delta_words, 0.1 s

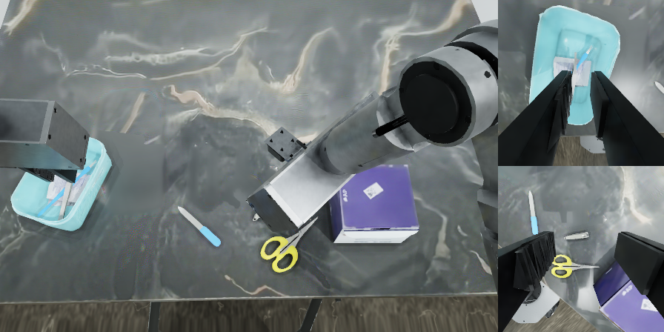R 45 453 189, -20 95 23, 73 -1 68, 63. L -253 465 215, 1 99 14, 100 0 -5, 19. Camera 554, 0 90 43, 100 0 0

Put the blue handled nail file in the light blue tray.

R right 41 up 31 near 3 tipaway 3 cw 9 tipleft 2 close 6 L right 46 up 2 near 13 ccw 9 open 9
